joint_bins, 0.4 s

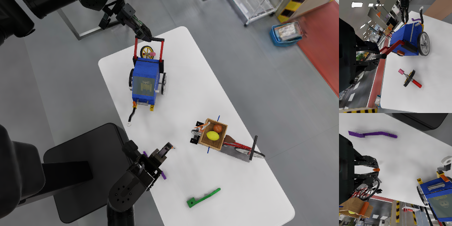R joints -63 -53 100 -124 14 51 25, 460 -128 88, 53 24 -81, 75 32 58, 13. L joints -53 55 -36 -63 -129 -51 52, 587 356 216, 46 -67 -59, 48 74 -47, 16. Camera 449 -166 899, 10 22 -97, 91 -42 0

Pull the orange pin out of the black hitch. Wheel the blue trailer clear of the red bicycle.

100 140 170 130 171 120 163 0 128 128 128 128 128 128 128 0
